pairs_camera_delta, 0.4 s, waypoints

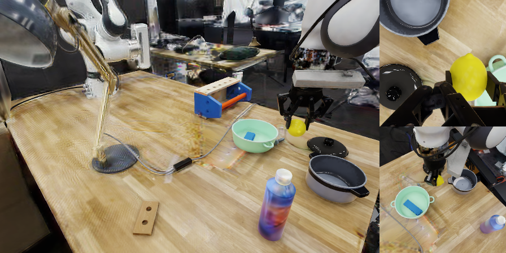R 311 -3 611, 2 87 49, -98 -7 18, 46. Camera 428, -2 -87 -49

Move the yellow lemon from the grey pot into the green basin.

position x=-29 y=-23 z=+46 rotation rx=+1.0 ry=+26.2 rz=+14.2 grip=-39
